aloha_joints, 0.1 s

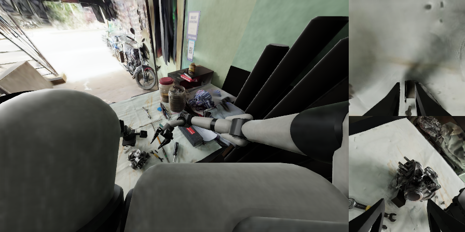R joints -37 5 -65 -57 -2 -61 -67, 326 158 118, -65 61 -45, 34 76 55, 48. L joints -38 70 -68 -104 0 34 -42, 385 330 15, 0 0 -100, -98 -22 0, 17. Torso joints 709. Base. Camera 63 58 617, 70 -1 -72, 0 -100 1
[-0.658, 1.220, -1.183, -1.818, -0.008, 0.585, -0.737, 0.19, -0.645, 0.089, -1.128, -0.988, -0.042, -1.056, -1.165, 0.53, 0.709, 0.000, 0.000, 0.000]

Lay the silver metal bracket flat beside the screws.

[-0.677, 1.235, -1.183, -1.844, -0.008, 0.589, -0.737, 0.20, -0.645, 0.089, -1.128, -0.988, -0.042, -1.056, -1.165, 0.54, 0.709, 0.000, 0.000, 0.000]
